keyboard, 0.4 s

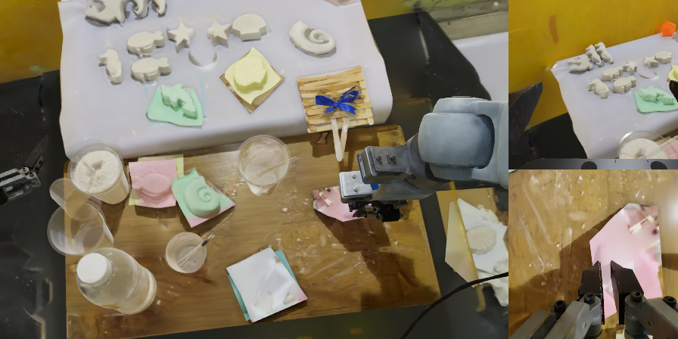R 161 844 231, -25 97 -4, -11 1 99, 9. L -341 636 297, 25 27 93, 96 2 -26, 101. Camera 910, -1 94 34, 100 1 0

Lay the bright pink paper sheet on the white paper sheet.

R> r42 w3 x9
